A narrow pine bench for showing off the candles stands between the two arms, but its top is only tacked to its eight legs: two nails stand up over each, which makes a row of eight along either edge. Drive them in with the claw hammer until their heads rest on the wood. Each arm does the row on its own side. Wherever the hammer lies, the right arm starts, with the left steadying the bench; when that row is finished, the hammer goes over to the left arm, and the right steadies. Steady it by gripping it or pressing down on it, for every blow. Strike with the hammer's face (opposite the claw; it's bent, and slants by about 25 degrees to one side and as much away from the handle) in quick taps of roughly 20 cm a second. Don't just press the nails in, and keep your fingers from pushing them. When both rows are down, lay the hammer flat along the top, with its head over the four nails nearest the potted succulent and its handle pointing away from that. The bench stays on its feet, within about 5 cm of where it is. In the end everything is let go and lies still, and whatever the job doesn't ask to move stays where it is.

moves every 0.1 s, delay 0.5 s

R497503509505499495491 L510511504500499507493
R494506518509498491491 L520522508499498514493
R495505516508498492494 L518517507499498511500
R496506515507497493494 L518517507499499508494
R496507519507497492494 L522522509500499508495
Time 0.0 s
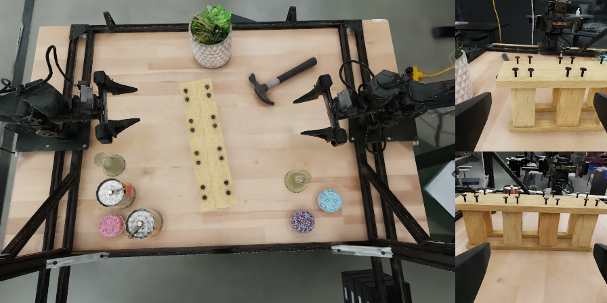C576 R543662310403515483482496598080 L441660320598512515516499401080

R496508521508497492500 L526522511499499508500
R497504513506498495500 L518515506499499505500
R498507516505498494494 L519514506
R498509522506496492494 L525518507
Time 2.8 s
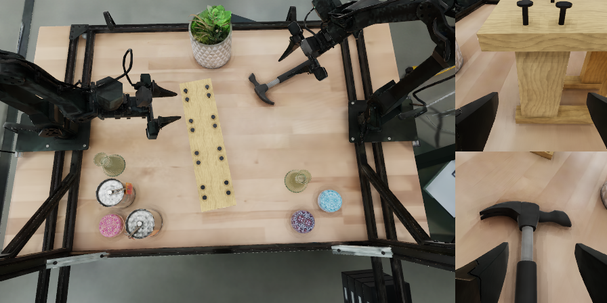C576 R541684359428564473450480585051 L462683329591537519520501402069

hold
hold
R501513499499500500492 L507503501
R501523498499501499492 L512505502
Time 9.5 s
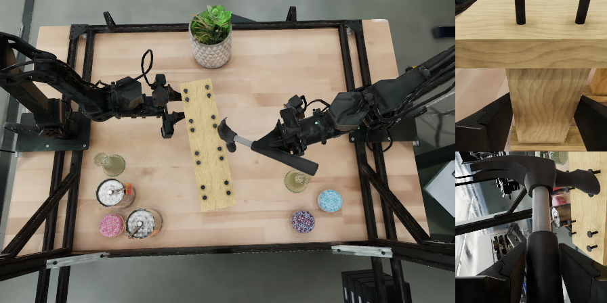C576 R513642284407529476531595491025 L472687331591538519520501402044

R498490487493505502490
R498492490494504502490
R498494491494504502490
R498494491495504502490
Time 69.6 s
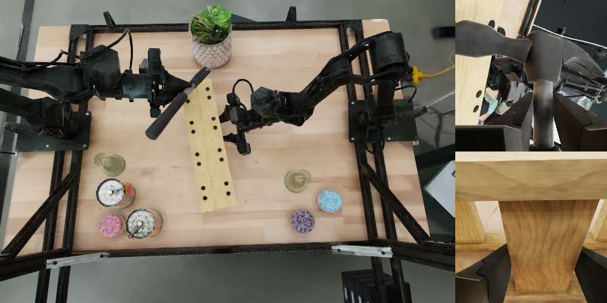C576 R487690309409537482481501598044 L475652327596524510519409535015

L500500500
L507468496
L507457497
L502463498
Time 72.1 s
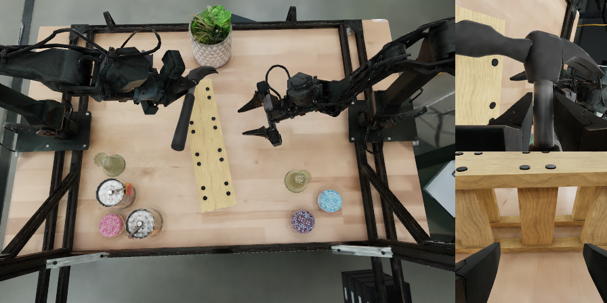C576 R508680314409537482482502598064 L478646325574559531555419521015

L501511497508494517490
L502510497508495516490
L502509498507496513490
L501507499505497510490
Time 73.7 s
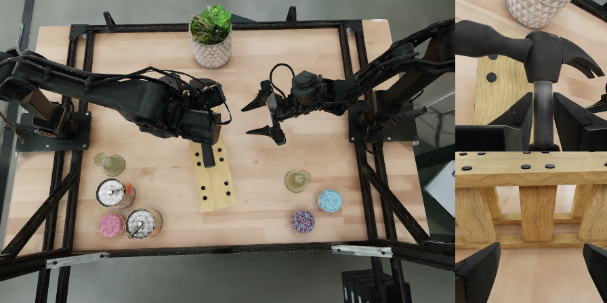C576 R510680314409537482481502598064 L480657322525575562589458516015

L500515502500500499490
L499517502
L499509501
L499507501
L500508501499500499490
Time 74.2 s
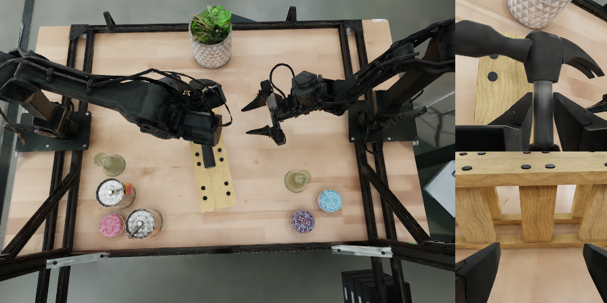C576 R510680314409537482481502598064 L480658322524575562589458516015

L500508500
L499507500
L499505500
L500505501
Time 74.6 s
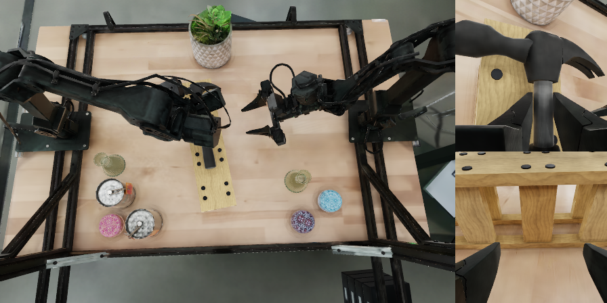C576 R510680314409537482481502598064 L479663322524575562589457517015

L500505501
L499505500
L499504500
L499502500
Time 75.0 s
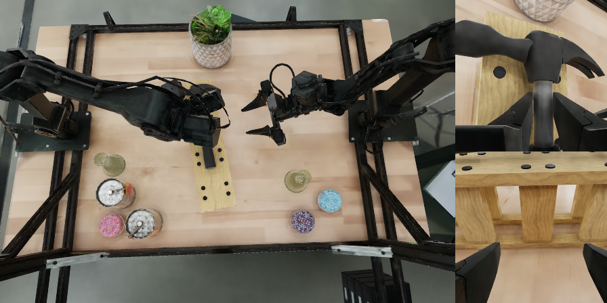C576 R510680314409537482481502598064 L479666322525575561588457517015

hold
hold
hold
hold
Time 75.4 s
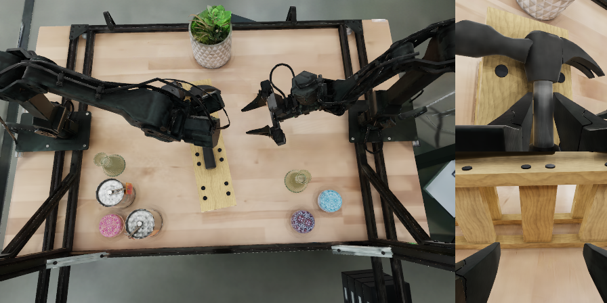C576 R510680314409537482481502598064 L479668323525575561588456517015

L500501500500500500514
L500500500500500499512
L499500500500500500510
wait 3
L495491498500500500508
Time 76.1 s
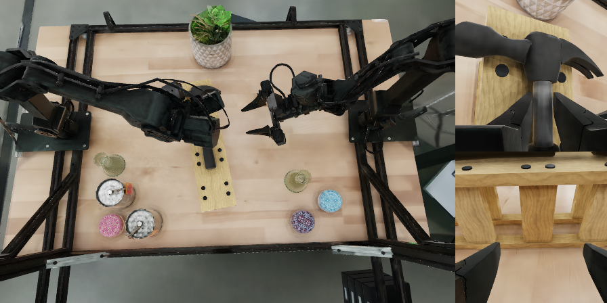C576 R510680314409537482481502598064 L479668323526575561588456517020

L489480498500500500508
L484465495500500499511
L481458493500500500507
L479451490500500500510
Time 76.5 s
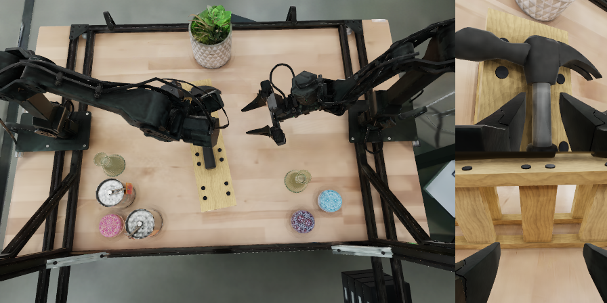C576 R510680314409537482481502598064 L479667323526575561588455517025

L477448488500500499506
L485469493
L495490498
hold
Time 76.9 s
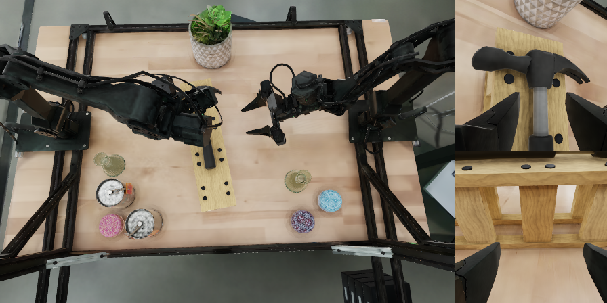C576 R510680314409537482481502598064 L475658321526575561588456517037

hold
hold
hold
hold
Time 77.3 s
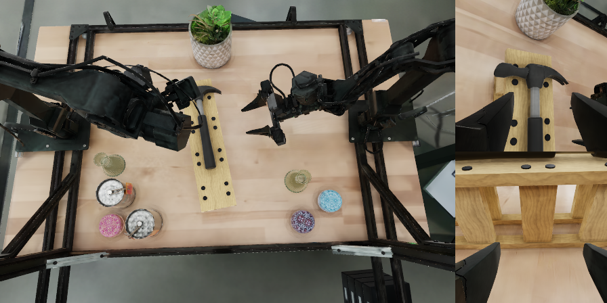C576 R510680314409537482481502598064 L468642318527574562588455517044

hold
hold
hold
hold
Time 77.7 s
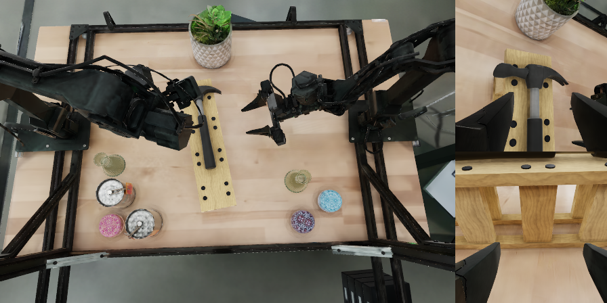C576 R510680314409537482481502598064 L468642318526574562588455517044

hold
hold
hold
hold
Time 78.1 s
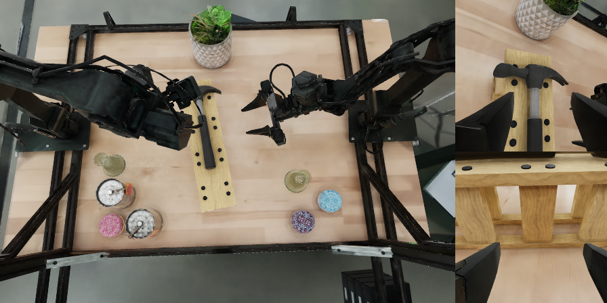C576 R510680314409537482481502598064 L468642318526574562588455517044

hold
hold
hold
hold
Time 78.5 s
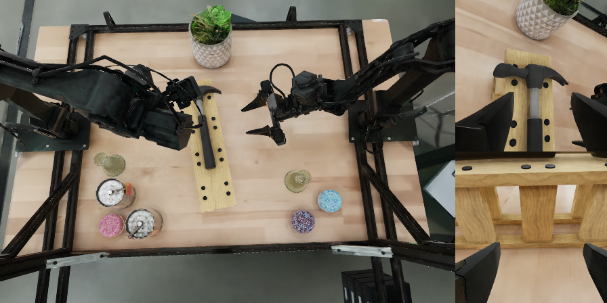C576 R510680314409537482481502598064 L468642318526574562588455517044

done
